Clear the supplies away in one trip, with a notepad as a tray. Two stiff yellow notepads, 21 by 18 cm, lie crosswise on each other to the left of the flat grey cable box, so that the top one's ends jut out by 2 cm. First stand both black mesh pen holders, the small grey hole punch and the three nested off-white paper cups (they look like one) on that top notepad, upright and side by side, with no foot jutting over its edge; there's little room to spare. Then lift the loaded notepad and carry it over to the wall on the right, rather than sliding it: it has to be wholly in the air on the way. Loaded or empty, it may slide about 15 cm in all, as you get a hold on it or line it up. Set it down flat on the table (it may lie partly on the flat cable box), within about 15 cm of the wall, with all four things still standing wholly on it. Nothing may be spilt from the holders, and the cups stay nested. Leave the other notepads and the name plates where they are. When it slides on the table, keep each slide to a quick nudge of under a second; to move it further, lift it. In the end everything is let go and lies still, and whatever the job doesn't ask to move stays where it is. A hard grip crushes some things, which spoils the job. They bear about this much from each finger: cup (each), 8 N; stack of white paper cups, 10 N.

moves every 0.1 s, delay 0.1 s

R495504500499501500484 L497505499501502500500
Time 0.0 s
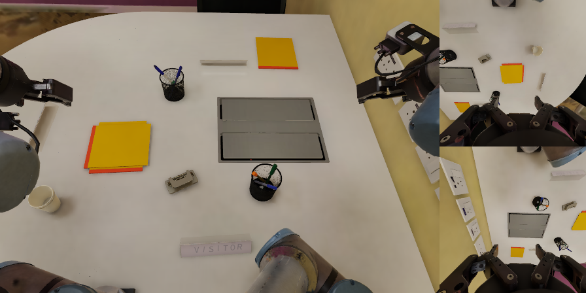C558 R591609350501587548400502498087 L418612348498588547400499499087

R490508500499503501484 L494509498501504499500
R476518501497507502484 L485523494503511498500
R464528502496511503490 L477534491504516497500
R448539502494515504491 L467549487506523495500
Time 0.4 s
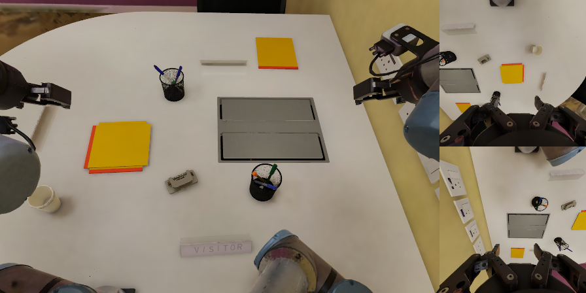C558 R588611350502588547400502501076 L416614347501588548400499503087

R436548503493519505500 L459560485507529495500
R428555503492521506500 L454568482508532494500
R423559503491522506500 L451573481509535494500
R420561503491523506500 L449575480510536493500
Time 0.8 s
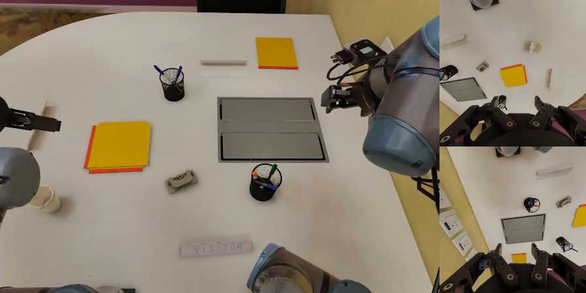C558 R574621350504591542401498515072 L407628344515585550403503524087

R419562503491524506500 L448575479510536493500
R418563503491524506500 L448575479510536492500
R417563503491524506500 L447575479510535492500
R417563502491524506500 L447576479510535492500
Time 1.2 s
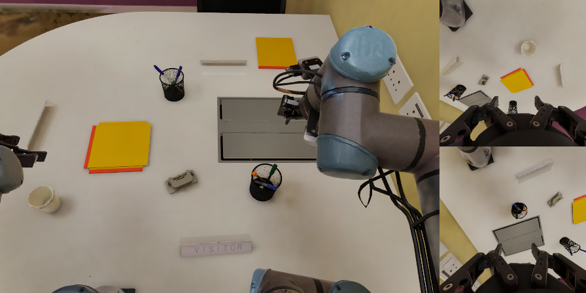C558 R555636351507594533406495534072 L395646339534581548415505553087

R417563502491524506500 L448576478510535492500
R417563502491524506500 L447575479511536492500
R417563502491524506500 L448576479511536492500
R416563502490524506500 L451571480510533492500
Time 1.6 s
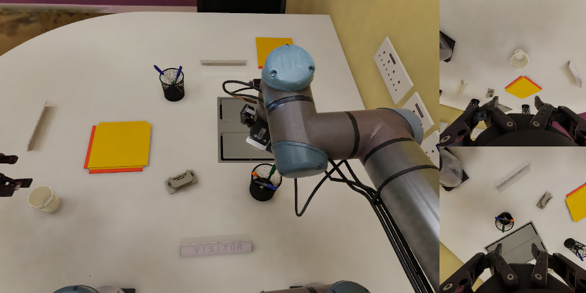C558 R535651351508597524415494553072 L383665333552575540435505576087

R416562503491524506500 L454567481509531493500
R416562503491524506500 L463553484507525494500
R416563503491524506500 L472542488505519495500
R416563503491524507500 L481527492503513497500
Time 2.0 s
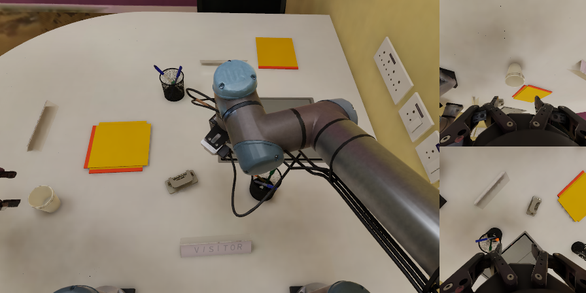C558 R515666351507599514428495569072 L372681329566569530457501590087

R416563503491524507500 L489517495502508498500
R422558503491522506500 L494509497501504499500
R428553502492520506500 L497504499
R443543502493516504500 L498502499
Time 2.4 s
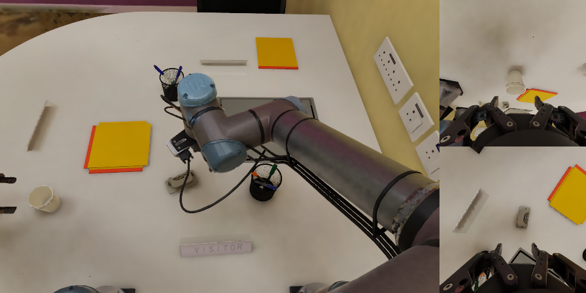C558 R496681351503600506443497582072 L369686327569567526465500594087

R455533501495513504500
R470522501497508502500
R482513501498505502500
R490507501
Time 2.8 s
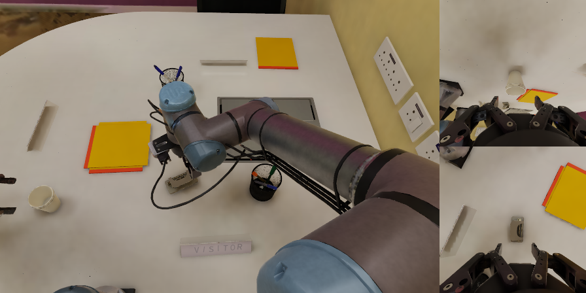C558 R484689351501600501453500588072 L369686327570567526465500594087

R495503501
R497501501
hold
hold
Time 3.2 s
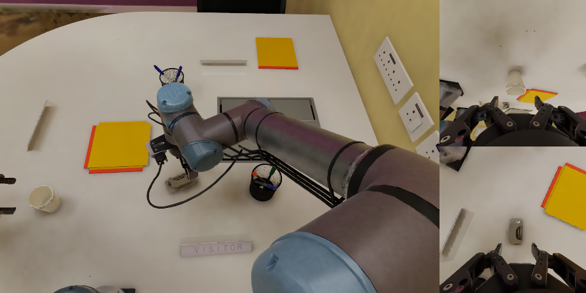C558 R483690351500600500454500589072 L369686327570567526465500594087

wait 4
R497506498 L501507501501500499500
R494512497 L502514501501500498500
R488526494 L505534501502500495500
R484540491 L507552501503500492500
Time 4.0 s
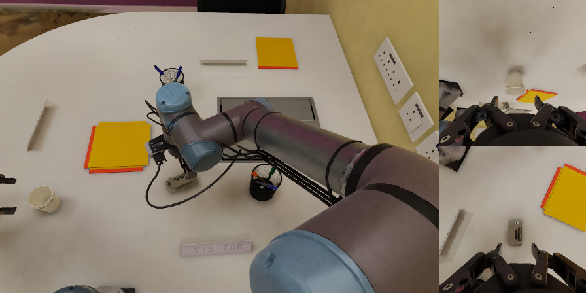C558 R481691351500600500454500589072 L369687327570566526465500594087

R486549492 L511559502503500490500
R489555493 L514561503503500489500
R493550495 L520552505503500492500
R497545497 L525544507502500494500
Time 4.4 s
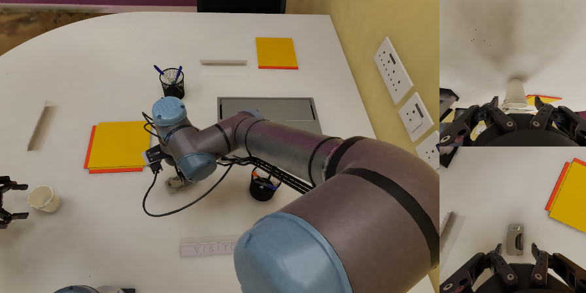C558 R478702350500600500454500589072 L371700328574561528465500594087

R499532498 L527532508501500497500
R500521498 L528523509
R501512498 L521515506
R501506498 L515509504
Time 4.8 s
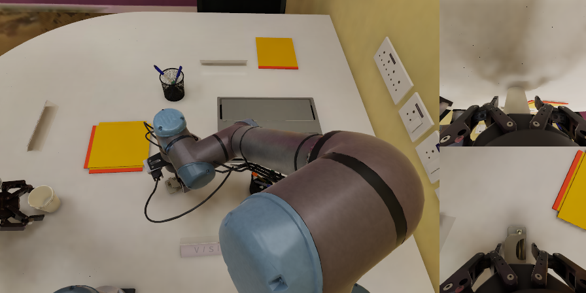C558 R477710349500600500454500589072 L377708330576558529465500594087

R501503499 L509505502
L505503501
L502502500
R500498500
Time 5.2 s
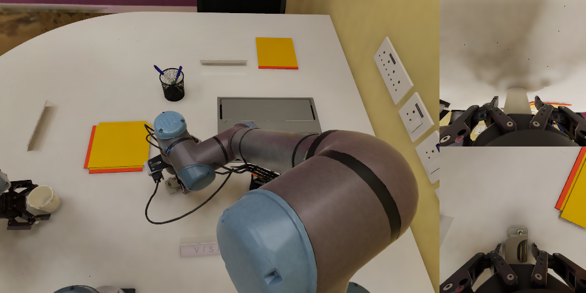C558 R477712349500600500454500589072 L379710331576558529465500594087

R500498500
R500498500
R500498500
R500497501
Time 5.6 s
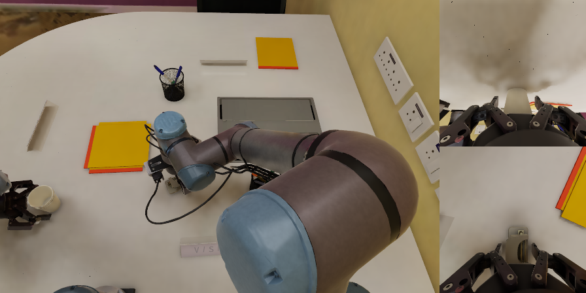C558 R478712349500600500454500589072 L379710330577558529465500594087

R499498501
hold
hold
hold
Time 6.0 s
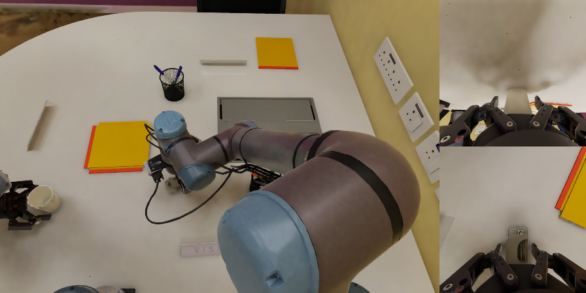C558 R477711349500600500454500589072 L380710330577558529465500594087

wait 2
R500500500500500499460 L500499501500500500476
R500500500500500499460 L500499501500500500476
R501500500500500499460 L500499501500500500476
hold
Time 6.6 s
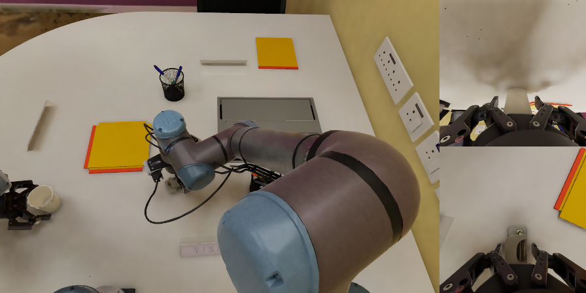C558 R477711349500600500454500589068 L379710330577558529465500594083

R501501499500500500460 L500499500500500500485
R501501499500500500460
R501496499500500500460 L501495500
R500492499500500500460 L501490500
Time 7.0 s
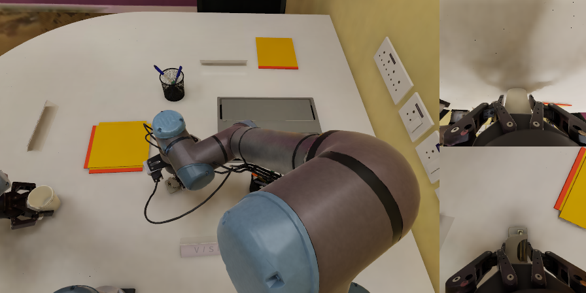C558 R477711349500600500454500589051 L379710331577558529465500594064

R495480502 L501475501
R489469506500501500490 L501461501
R471470517500507501490 L508460518
R455476526500512501490 L516462535
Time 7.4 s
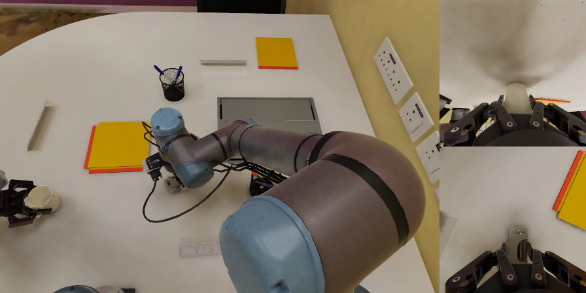C558 R476708349501600500455501589051 L380705331577558529465500594064

R440484533500516501490 L526473554
R431493538500518500490 L532483569
R425496540500519500490 L534491571
R423498542500519500490 L533495569
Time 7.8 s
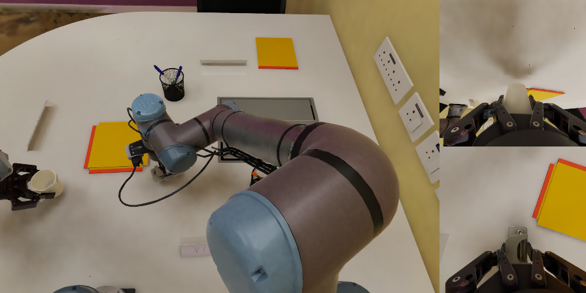C558 R464703356500600500465501594051 L384698342577558529465500594064

R423499542500519500490 L527499555
R423499542500519500490 L521500543
R431500537500518500490 L514501528
R439501533501518500490 L508502516
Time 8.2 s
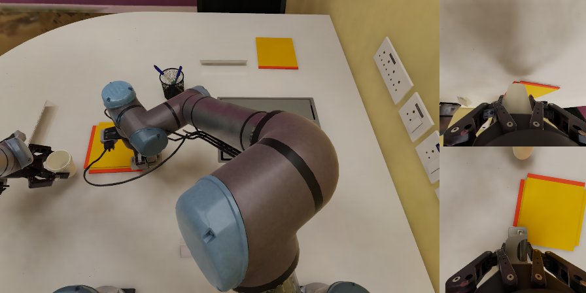C558 R445703365501600499480501598051 L390697357577558529465500594064

R453507525501513500490 L505502508
R464513519501509501490 L502502504
R476517512500505501490 L501502502
R485519508
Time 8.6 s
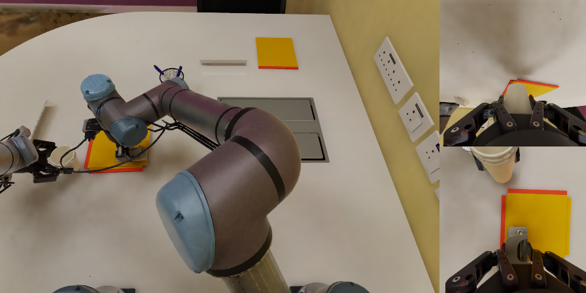C558 R433705372501600500492500600051 L392697360577558529465500594064

R492515504
R495510503
R497505501
R498502501
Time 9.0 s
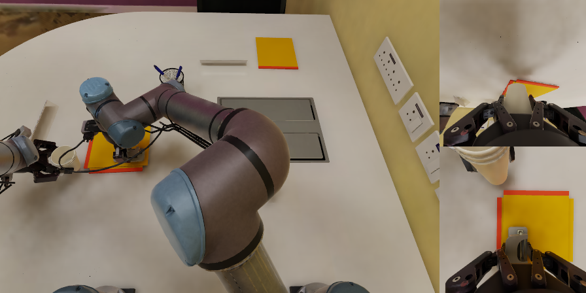C558 R430708373500600500494500600051 L392697360577558529465500594064

R498501500
hold
hold
R499500500500500500515
R499500500500500500515
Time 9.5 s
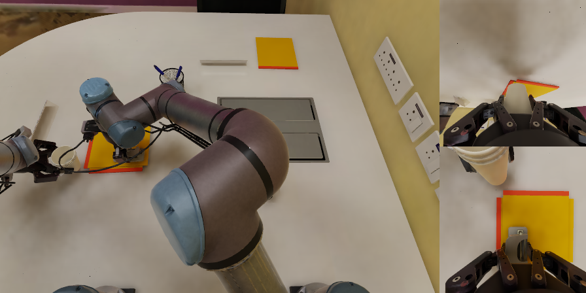C558 R430709373500600500494500600051 L392697360577558529465500594064

R499500500500500500515
R499500500500500500515
R499494500500500500515
R499486500
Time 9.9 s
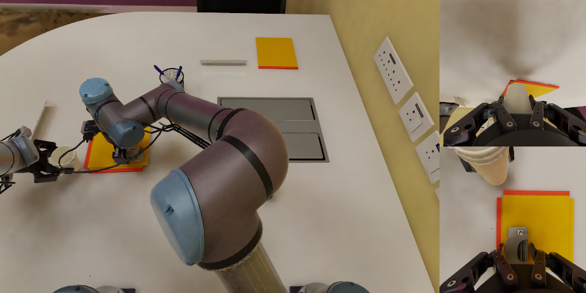C558 R430709373501600500494500600065 L392697360577558529465500594064

R500467500 L504500502
R500449501 L508500505
R512439498501496501500 L521501513
R525436496501492501500 L533501520
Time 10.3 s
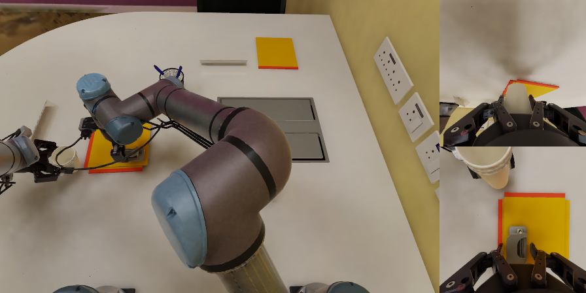C558 R430703373501600499494501600066 L393697360577558529465500594064

R548446491501485501500 L544502527
R568458486501479501500 L551503532
R583469483500475501500 L547509528
R592476481501472501500 L540514524
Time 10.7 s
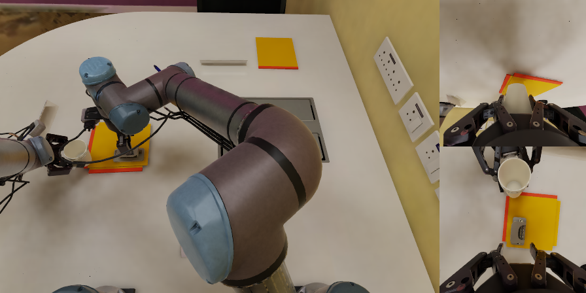C558 R440690371500600500483500599066 L401697367576558529465500594064

R596479480501471501500 L528521516
R599481479501470501500 L518526510
R600482478501470501500 L510527505
R600483478501469501500 L506526502
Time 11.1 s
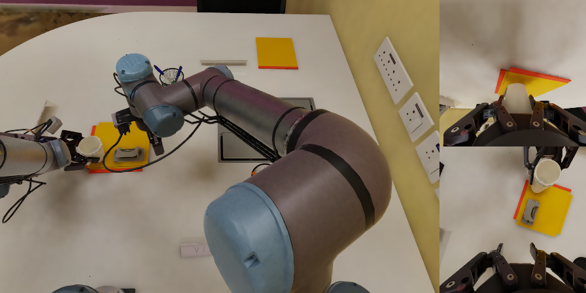C558 R463685368500600500461500592066 L408701372576558529465500594064

R600483478501469501500 L503520500
R600483478501469501500 L502513500
R599483478501469501500 L502508500
R599483478501470501500 L501505500
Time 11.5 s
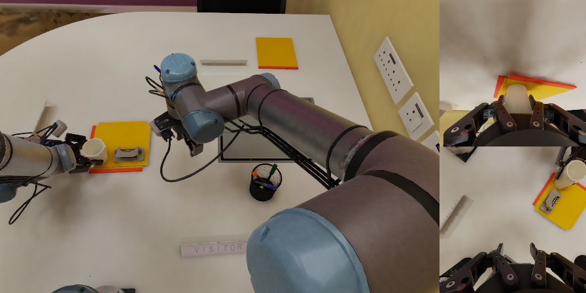C558 R487681364499600501438499579066 L409706372576558529465500594064

R599483478501470501500 L501503499
R599484477501470501500 L501502499
R600484477501470501500
R600484477501469501500
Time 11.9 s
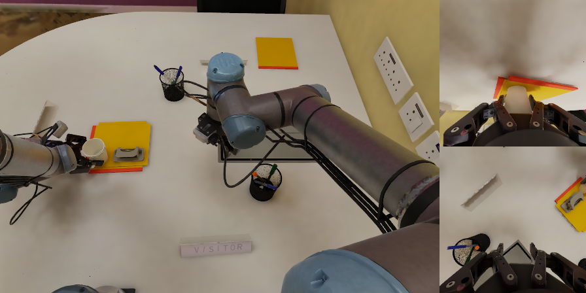C558 R511677360498600501421498561066 L409707372577558529465500594064

R600484477501469501500
R599484477501469500500
R592485479500471500500
R586486480500473500500
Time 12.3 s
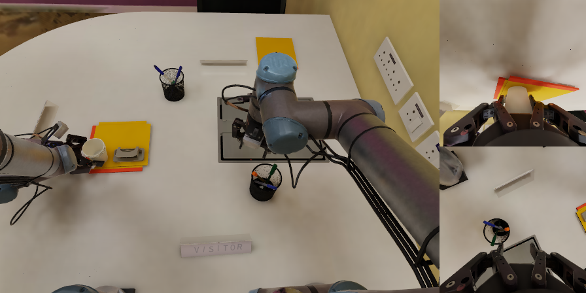C558 R536673356497600501408497539066 L410707372577558529465500594064

R569488484500479500500
R554491487500484501500
R535494491500490501500
R520496494501494501500
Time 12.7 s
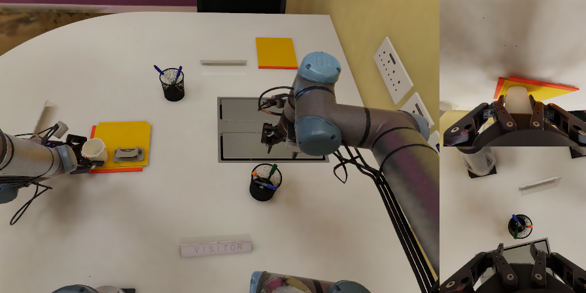C558 R553670352497600500402497521066 L410707372577558529465500594064

R510498497501497500500
R504499498
R502499499
hold
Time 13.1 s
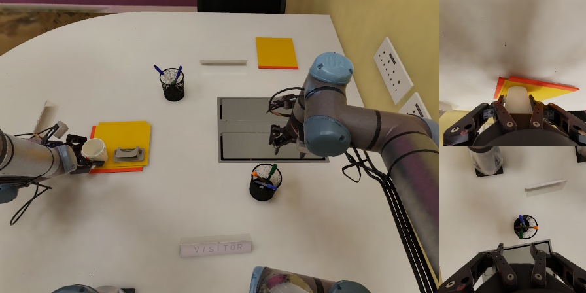C558 R557670351497600501401497517066 L410707372577558529465500594064

hold
hold
hold
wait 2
L500500501500500500514
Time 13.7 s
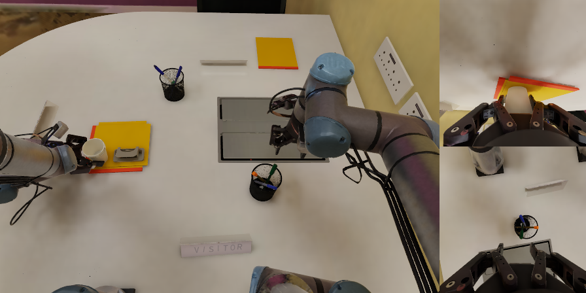C558 R557669351497600501401497517066 L410707372577558529465500594064

L500500500500500500514
L500500500500500500514
L500500500500500500514
L496495499500500500507
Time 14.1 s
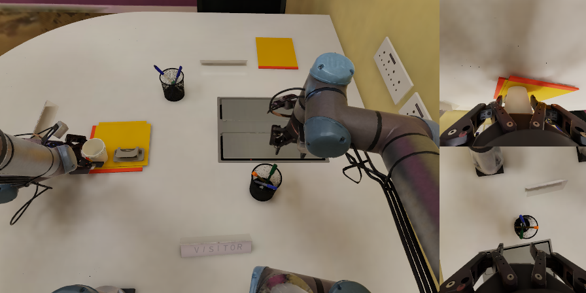C558 R557669351497600501401497517066 L410707372577558529465500594074

L491490497
L478477493
L467466489
L459454487
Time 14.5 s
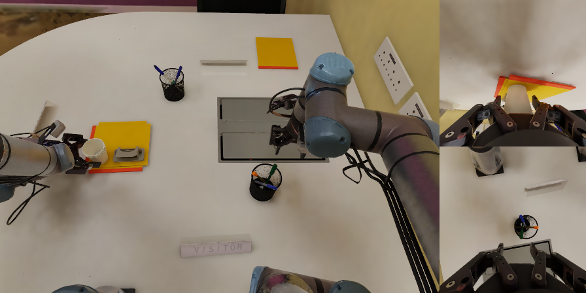C558 R557669351497600501401497517066 L407705371577557529465500594078

L454446487
L474449502497496504500
L495454518493491508500
L523464537490487512500
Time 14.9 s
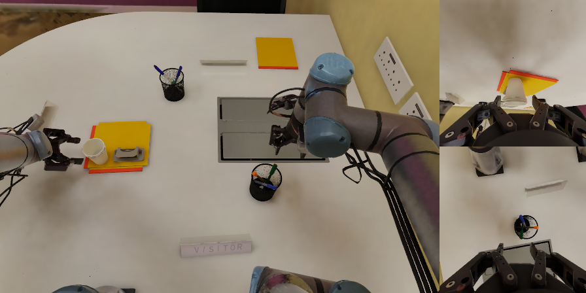C558 R557669351497600501401497517066 L398693369576558529464500593078

L545472552487483514500
L559478562486482516500
L568481567485480517500
L572482570485480517500
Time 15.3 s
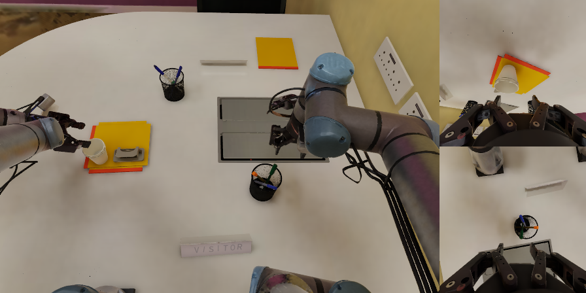C558 R557669351497600501401497517066 L406686380565569530453506588078

L574482572485480518500
L575482572486480518500
L575482572486480518500
L576483571486480518500
